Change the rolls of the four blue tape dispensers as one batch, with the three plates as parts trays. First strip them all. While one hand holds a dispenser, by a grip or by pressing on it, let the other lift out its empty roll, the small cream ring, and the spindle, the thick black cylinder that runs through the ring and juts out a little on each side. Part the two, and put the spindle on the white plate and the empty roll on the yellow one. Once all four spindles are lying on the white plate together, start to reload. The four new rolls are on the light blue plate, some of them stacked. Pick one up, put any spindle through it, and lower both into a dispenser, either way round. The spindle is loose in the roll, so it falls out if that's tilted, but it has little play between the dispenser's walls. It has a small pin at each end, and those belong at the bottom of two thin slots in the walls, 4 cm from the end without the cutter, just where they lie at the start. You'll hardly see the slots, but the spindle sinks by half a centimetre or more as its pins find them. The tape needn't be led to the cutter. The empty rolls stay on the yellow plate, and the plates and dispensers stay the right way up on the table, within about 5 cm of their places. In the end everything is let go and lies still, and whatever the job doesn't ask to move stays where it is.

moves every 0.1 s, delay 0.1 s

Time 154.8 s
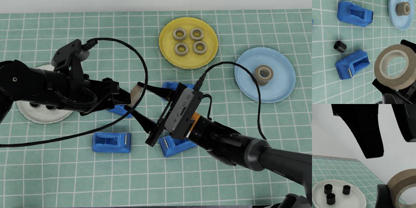C569 R487657316414496551550468581050 L483647309564575518577436493040

R481507514501503501500 L486486511519504515489
R481507514501503501500 L485486511519504515489
R481507514500503501500 L485485511519504514495
R480506513500503501500 L485485511519504514500
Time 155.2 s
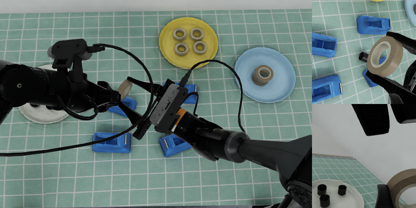C569 R481661321417496555553468578050 L478647310549583526587456476031

R480505513500503501500 L485485511519505514500
R479503513501503501500 L485485511519505514500
R485501508 L485485511519505514500
R492499503 L486484511519505514500
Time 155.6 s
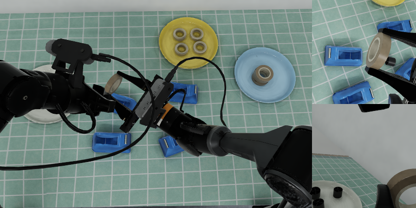C569 R475663326419495558556468576050 L472646311535587536590480462031

R496498500 L486485512518505514500
R497498499 L487486512517504514500
R497498498 L495492514513504508500
R498498498 L503496515509503502500
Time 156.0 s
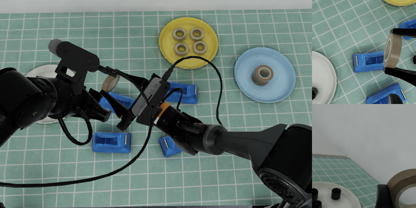C569 R474663326419495558557468576050 L467646313521586546588504453031

R498498498 L508499514506503497500
R499499499 L510502513504503496500
L510502513503502496500
L509501512503501495500
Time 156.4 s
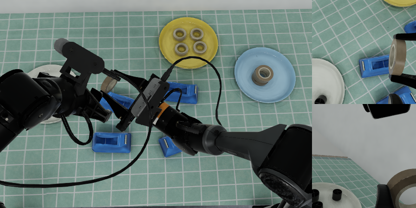C569 R474663326419495558556468576050 L469649314521586546586506449031

L509500512503501495500
L509500512503501495500
L509499512503501495500
L508497511503500495500
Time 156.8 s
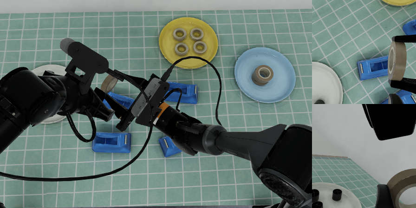C569 R474663326419495558556468576050 L470651316523586545584506447031

L506495509503499495500
L505493508504498495500
L505493508504498495500
L504493509503498495500
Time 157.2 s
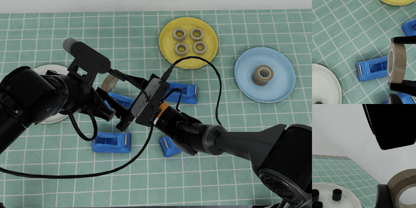C569 R474663326419495558556468576050 L470652316523586545584506446031

L504492509503498495500
L504493507503499496500
L503494504502499497500
L502495503
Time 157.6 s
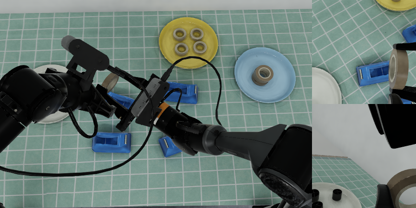C569 R474663326419495558556468576050 L471651318525585547585504447031

L501496501
L501497501
hold
hold
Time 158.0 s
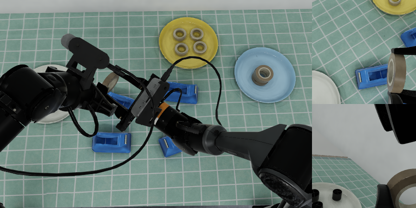C569 R474663326419495558556468576050 L471650318526584548585504448031

hold
hold
R514498497497500499500 L502504500497497499513
R528496495495500498500 L504508500494494497513
R539493495494501498500 L506511500492491496507
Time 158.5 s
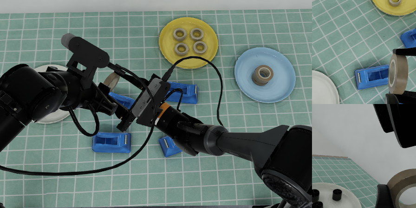C569 R477661325419496558556469577050 L472651318526585547587501450042

R543493499494503498500 L507512500491490496500
R544493500494504499500 L507512500490489495500
R532496500495503499500 L504509499493492497500
R532496501496503499500 L504509499493493497500
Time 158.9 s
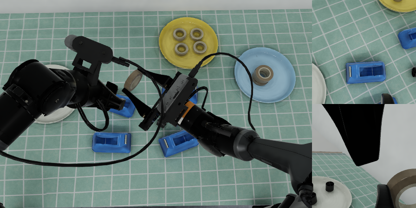C569 R490657325421499561559472576050 L475654319525587541592492460043

R536494503497505499500 L505510500492492497500
R542492504497506499500 L506512500490490496500
R531496503497505499500 L504509499492492497500
R531496503497506499500 L504509498492492498500
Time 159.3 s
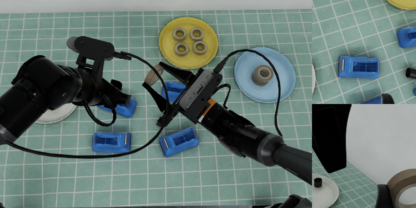C569 R501652326425500566563473573050 L477657319526589537594485470043

R535494504498507499500 L504510498492491498500
R542492505498509499500 L505512499491490497500
R531495503498507499500 L503510498492493498500
R531495504498508499500 L504509498492493498500
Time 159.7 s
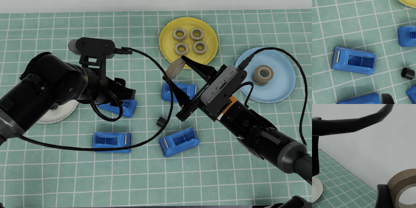C569 R512648328430500572569473567050 L479660319525591532596480481043

R535494505499509499500 L504509499492491498500
R542492507499511499500 L505511499490489498500
R531496504498508499500 L503509498492492499500
R530495505498509498500 L503510498492492499500
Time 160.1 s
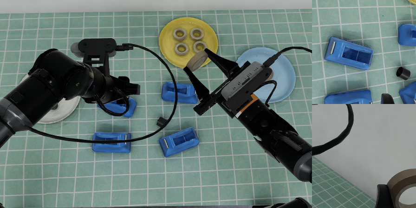C569 R523644331438499579576472559050 L481663320525593527597476493043

R534493506499511498500 L504510498492492498500
R541490508500514498500 L505512498490490498500
R531492506500510499500 L503509498492492499500
R517496504499506499500 L505511498491490498500
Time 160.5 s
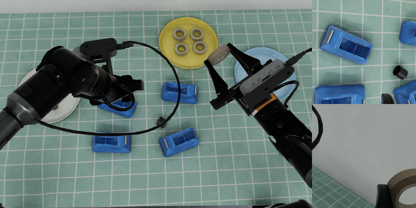C569 R535641333449500586582470549050 L483666320525594522596473506043

R507498502 L507514498488487498500
R503500501 L509517498486484497500
R503499501 L509518498485482497500
R502499501 L509518498484482497500
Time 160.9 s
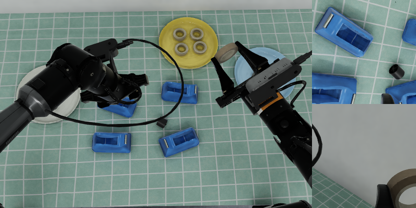C569 R536641333450501586582470548050 L486671320526596514592471525043

R502499501 L509518498484482498500
R502500501 L509518498484482498500
L509518498484482499500
L509518497484482499500
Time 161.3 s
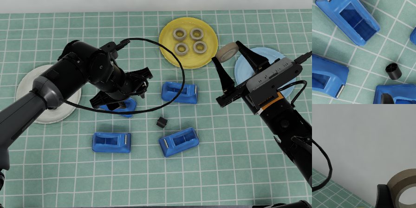C569 R536641333450501587583470548050 L489678321528596503582475552043

L510517497484482499500
L510517497484482499500
L510517497484483500500
L509517497485483500500
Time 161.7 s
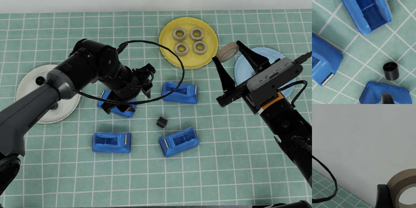C569 R536641333450501587583470548050 L493683322530595495570482570043

L509517497484482501500
L509517496484482501500
L509517496484482501500
L509519494489489501500
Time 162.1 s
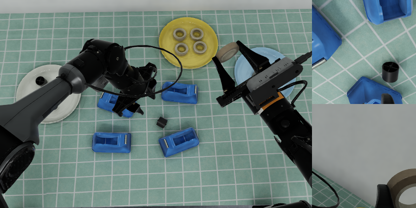C569 R536641333450501587583470548050 L497689322532594486553494585043

L509519494493495500500
L509517494
L509515493
L507514492
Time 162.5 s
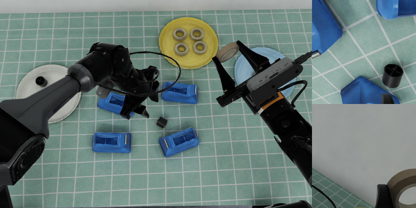C569 R536641333450501587583470548050 L500695322533593483548499588043

L505513492
L504512492
L503512492
L503511491499502500500
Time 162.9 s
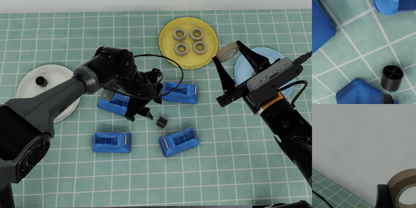C569 R536641333450501587583470548050 L502697322533593484547499588043

L503511491
L501509492
L500506492499503501500
L499504492499503501500
